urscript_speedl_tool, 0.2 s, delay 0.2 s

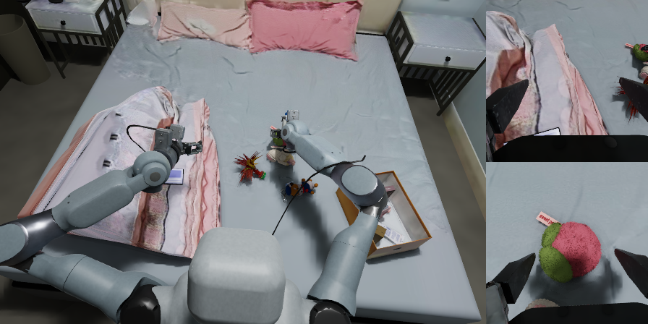R 215 1057 876, 3 79 62, 100 1 -6, 96. L -179 829 664, 15 57 81, 98 1 -19, 101. Camera 1115, 2 83 56, 100 -2 0

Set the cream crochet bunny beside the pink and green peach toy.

speedl(in_tool([-0.037, 0.002, -0.086, 0.50, 0.14, -0.53]), a=5) # right
rq_move(0) # right
speedl(in_tool([0.000, 0.000, 0.000, 0.00, 0.00, 0.00]), a=5) # left
rq_move(0) # left
